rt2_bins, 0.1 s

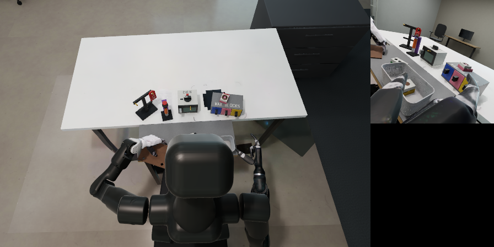R 321 -265 153, 70 71 -1, 68 -67 30, 92, tips 1 72 171, 2 176 175, -12 94 122, -29 102 125, -45 106 121. L 352 167 12, -33 -26 -91, 78 -62 -11, 72, tips -4 89 160, -4 180 159, 11 110 106, 31 106 108, 49 108 108. Camera -92 20 1174, 46 0 -89, -2 -100 -1

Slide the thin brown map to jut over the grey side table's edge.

0 128 128 128 128 128 128 0 128 128 128 128 128 128 128 128 128 128 128 128 128 128 128 126 128 128 128 128 127 55 128 128 128 128 128 128 128 128 128 128 128 128 128 128 128
